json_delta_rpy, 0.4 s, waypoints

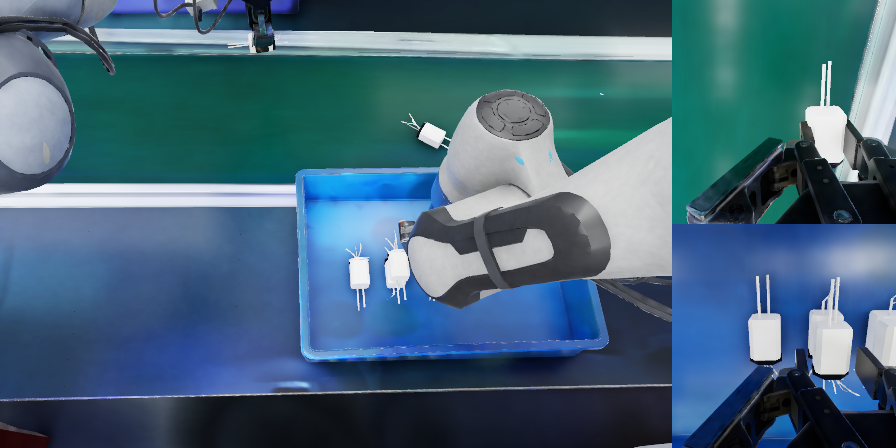R 349 -195 59, 1 0 -100, -3 100 0, 43. L 721 67 100, 5 1 -100, 98 17 5, 27. Camera 0 7 857, 45 -6 -89, -3 -100 5

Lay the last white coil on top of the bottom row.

{"right": {"position": {"x": 24.6, "y": -33.5, "z": 77.7}, "rotation": {"roll": -0.6, "pitch": 0.7, "yaw": 5.7}, "grip": 0.63}, "left": {"position": {"x": -131.3, "y": -42.9, "z": 35.5}, "rotation": {"roll": -0.5, "pitch": 2.4, "yaw": 25.6}, "grip": 0.00}}
